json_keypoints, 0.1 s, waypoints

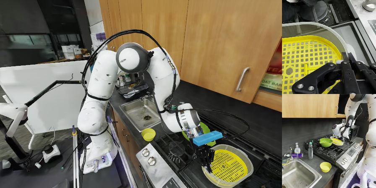R 429 -390 142, -10 -69 -72, -97 22 -7, 6. Camera 3 -529 763, 40 79 -46, 88 -47 -5
{"arm": {"points": [441.4, -306.7, 228.1, 441.8, -392.4, 143.2, 416.6, -386.7, 141.2]}}

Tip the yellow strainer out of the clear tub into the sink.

{"arm": {"points": [422.3, -323.9, 306.9, 423.7, -397.9, 211.9, 404.2, -393.8, 210.5]}}
